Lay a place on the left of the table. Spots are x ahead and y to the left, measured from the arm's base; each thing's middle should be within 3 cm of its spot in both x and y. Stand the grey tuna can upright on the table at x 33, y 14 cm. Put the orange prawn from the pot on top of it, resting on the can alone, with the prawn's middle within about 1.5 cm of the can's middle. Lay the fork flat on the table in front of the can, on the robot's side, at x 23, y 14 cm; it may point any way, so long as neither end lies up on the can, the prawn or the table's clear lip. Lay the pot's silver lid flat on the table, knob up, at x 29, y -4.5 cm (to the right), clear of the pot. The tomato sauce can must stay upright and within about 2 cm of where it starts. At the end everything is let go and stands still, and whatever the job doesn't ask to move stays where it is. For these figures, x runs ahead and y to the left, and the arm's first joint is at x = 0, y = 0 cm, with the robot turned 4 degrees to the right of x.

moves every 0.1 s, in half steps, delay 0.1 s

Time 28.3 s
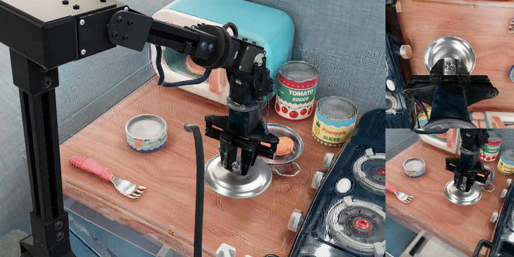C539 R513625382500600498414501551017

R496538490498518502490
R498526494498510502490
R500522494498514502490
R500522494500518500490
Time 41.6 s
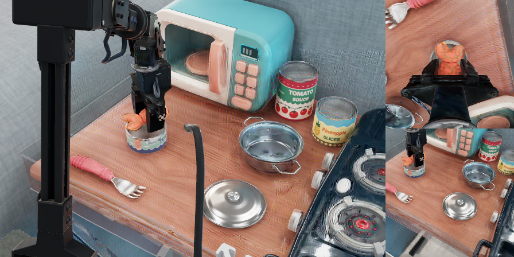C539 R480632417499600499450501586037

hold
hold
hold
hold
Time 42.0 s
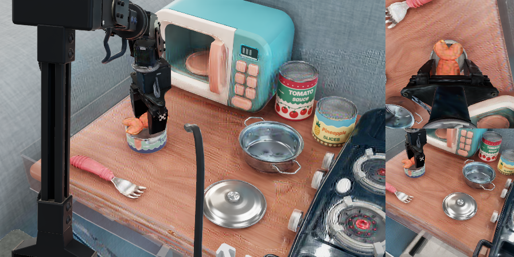C539 R480632417499600499450500586048

hold
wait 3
R500482500
R500464500
R500436500
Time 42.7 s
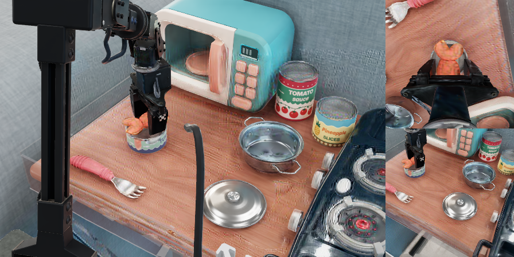C539 R480632416499600498449501586048

R500416498
R497404484508500498500
R492404464506500498500
R495444476
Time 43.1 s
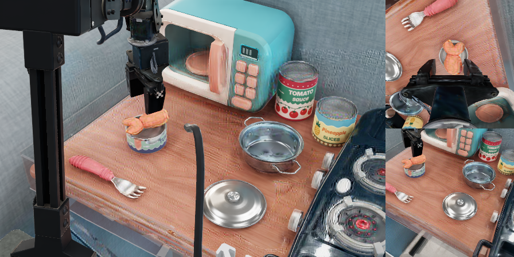C539 R479618413499600497449502586048

R500486492
R502510498
R502514498
R500516500
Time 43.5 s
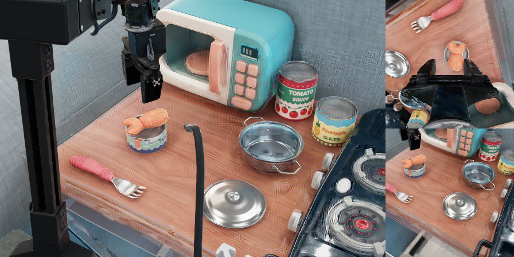C539 R479613411499600499449501586048

R500512498
R502506498
hold
hold
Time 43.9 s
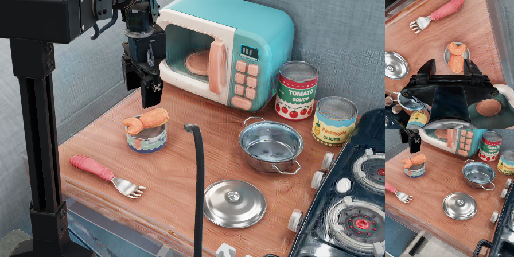C539 R479615411499600498449501586048

hold
hold
hold
hold
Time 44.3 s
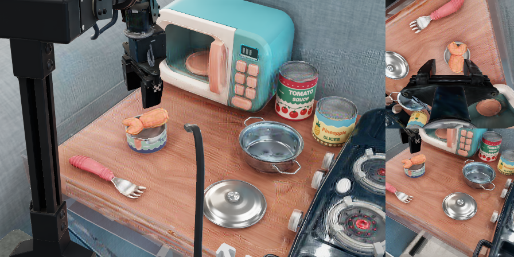C539 R479615411499600498449501586048

hold
hold
hold
hold
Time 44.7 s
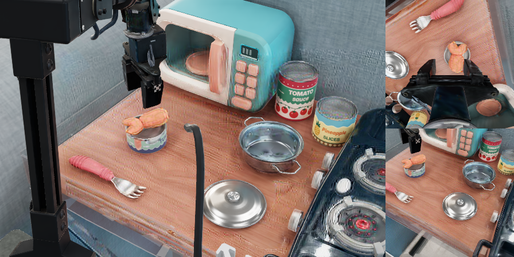C539 R479615411499600498449501586048

hold
hold
hold
hold
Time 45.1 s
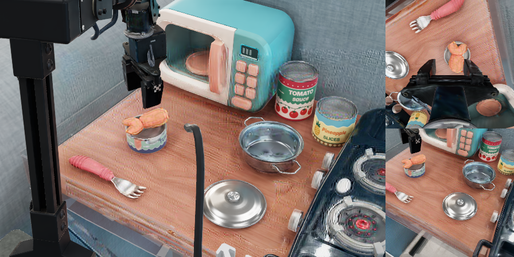C539 R479615411499600498449501586048

done
